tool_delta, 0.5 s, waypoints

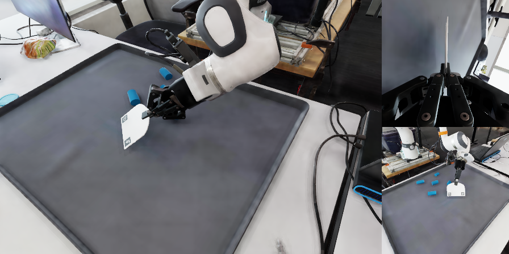R -139 402 440, -85 53 3, -53 -84 -16, 3. Camera 474, -5 72 70, 100 6 0

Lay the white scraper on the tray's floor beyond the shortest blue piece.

R507485505502498501497
